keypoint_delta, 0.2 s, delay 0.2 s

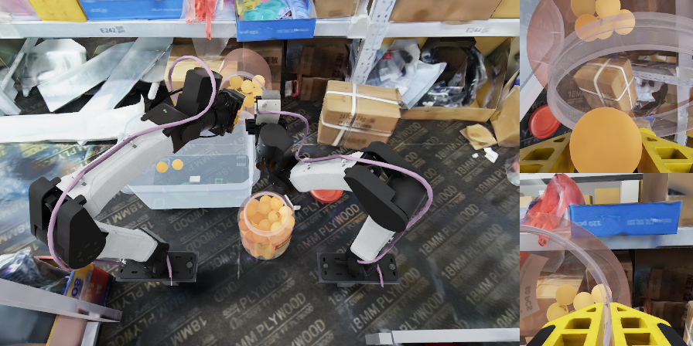R 12 586 559, -2 -9 100, 100 1 2, 4. L -60 588 532, 44 58 69, 37 -81 45, 38. Camera 1011, 0 86 50, 100 0 0

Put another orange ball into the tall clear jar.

R500500500505500500496500500 L508497511495490507502486514
